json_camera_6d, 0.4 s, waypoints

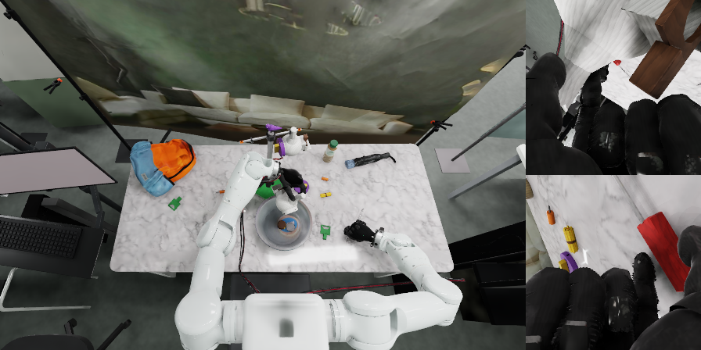R 445 269 1306, 16 9 98, 86 47 -19, 32, tips -28 -144 183, -21 -178 178, -14 -128 91, -2 -131 77, 6 -133 70. L 144 96 1121, 22 97 7, 79 -22 57, 21, tips -30 148 195, -13 165 189, -29 126 96, -17 127 82, -2 122 75. Camera 1313, 0 -43 -90
{"right": {"position": [0.445, 0.269, 1.306], "rotation": [0.480, -0.877, 0.005, 0.862, 0.471, -0.187], "gripper": 0.032, "thumb": [-0.028, -0.144, 0.183], "index": [-0.021, -0.178, 0.178], "middle": [-0.014, -0.128, 0.091], "ring": [-0.002, -0.131, 0.077], "little": [0.006, -0.133, 0.070]}, "left": {"position": [0.144, 0.096, 1.121], "rotation": [-0.567, 0.067, 0.821, 0.794, -0.221, 0.566], "gripper": 0.021, "thumb": [-0.030, 0.148, 0.195], "index": [-0.013, 0.165, 0.189], "middle": [-0.029, 0.126, 0.096], "ring": [-0.017, 0.127, 0.082], "little": [-0.002, 0.122, 0.075]}}

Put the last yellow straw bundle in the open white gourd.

{"right": {"position": [0.437, 0.245, 1.277], "rotation": [0.563, -0.824, 0.058, 0.818, 0.546, -0.183], "gripper": 0.034, "thumb": [-0.027, -0.145, 0.182], "index": [-0.020, -0.177, 0.177], "middle": [-0.014, -0.128, 0.091], "ring": [-0.002, -0.131, 0.077], "little": [0.006, -0.133, 0.070]}, "left": {"position": [0.144, 0.096, 1.121], "rotation": [-0.567, 0.069, 0.821, 0.793, -0.223, 0.566], "gripper": 0.000, "thumb": [-0.031, 0.148, 0.194], "index": [-0.014, 0.166, 0.190], "middle": [-0.029, 0.126, 0.096], "ring": [-0.017, 0.127, 0.082], "little": [-0.002, 0.122, 0.075]}}
